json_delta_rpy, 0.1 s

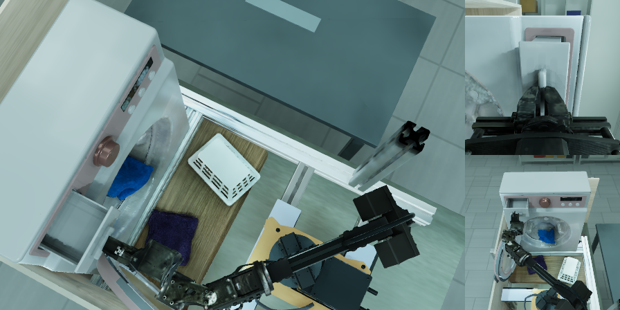R 260 126 427, 99 1 -14, 14 0 99, 7. Camera 86 94 1147, 11 -22 -97, -89 -46 0

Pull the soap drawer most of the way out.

{"arm": {"position": {"x": 0.2, "y": -0.6, "z": 1.3}, "rotation": {"roll": 0.7, "pitch": 0.2, "yaw": -0.4}, "grip": 0.00}}
